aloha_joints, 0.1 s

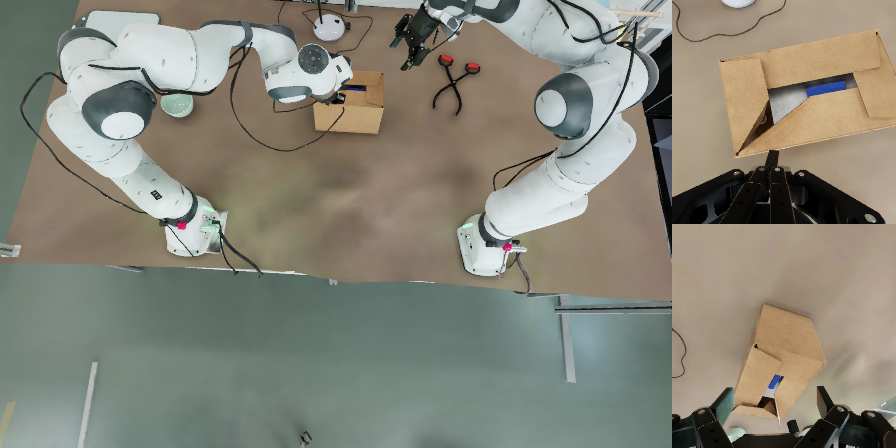R joints 12 9 15 -109 29 116 81, 488 -162 283, -20 43 -88, -92 -40 2, 88. L joints -39 5 -18 -127 27 143 -64, 366 54 212, 34 -7 -94, -20 -98 0, 0. Camera -317 -10 1201, 26 1 -97, 6 -100 1
[-0.684, 0.093, -0.308, -2.219, 0.469, 2.494, -1.123, 0.00, 0.205, 0.163, 0.263, -1.902, 0.511, 2.019, 1.407, 0.99]

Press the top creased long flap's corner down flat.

[-0.645, 0.107, -0.269, -2.216, 0.505, 2.552, -1.076, 0.00, 0.204, 0.163, 0.265, -1.901, 0.511, 2.018, 1.407, 1.00]
